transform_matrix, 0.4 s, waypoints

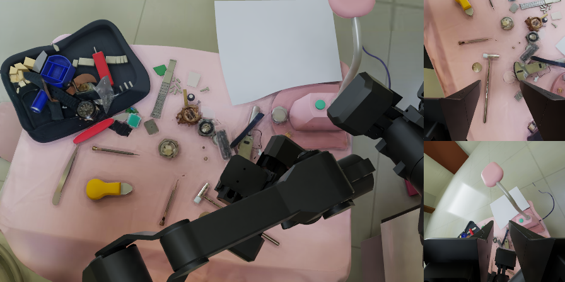R 353 -195 306, 76 30 -58, -12 -81 -58, 22. L 261 -56 88, 20 40 -90, 92 -39 3, 57. Camera 84 -25 917, 30 3 -95, 11 -99 0
right matrix: 0.642 -0.119 0.758 0.353 -0.509 -0.805 0.304 -0.195 0.574 -0.581 -0.577 0.306; gripper: 0.022
left matrix: 0.337 0.920 0.198 0.261 0.830 -0.390 0.399 -0.056 0.444 0.030 -0.895 0.088; gripper: 0.057

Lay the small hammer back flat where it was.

done
